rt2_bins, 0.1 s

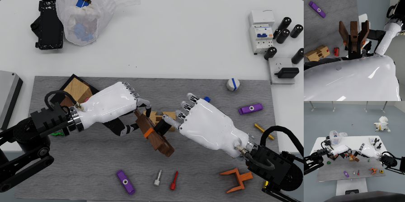R 357 -32 321, 14 77 -62, 15 60 79, 26, tips -56 113 185, -63 165 204, -63 120 151, -83 124 141, -103 129 132. L 373 30 271, -26 -71 -66, 66 -63 41, 25, tips 36 114 188, 39 176 198, 43 127 147, 64 131 139, 85 135 132. Camera 150 3 977, 36 1 -93, 2 -100 0

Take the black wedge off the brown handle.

0 129 127 130 128 128 128 255 128 128 128 128 128 128 128 128 128 128 128 128 128 128 128 128 128 128 128 128 128 255 128 128 128 128 128 128 128 128 128 128 128 128 128 128 128
